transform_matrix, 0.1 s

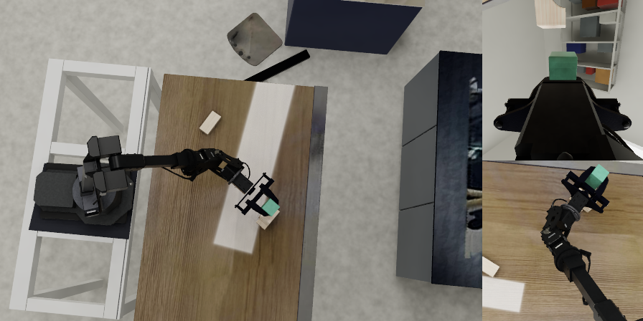R 416 -13 171, 79 -61 -7, 61 79 3, 29. Camera 359 -109 1347, -1 16 -99, 100 6 0
matrix: -0.039 0.610 0.792 0.416 0.064 0.792 -0.607 -0.013 -0.997 0.027 -0.070 0.171; gripper: 0.029

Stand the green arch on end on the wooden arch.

matrix: -0.002 0.601 0.799 0.418 0.011 0.799 -0.601 -0.025 -1.000 0.008 -0.008 0.162; gripper: 0.000
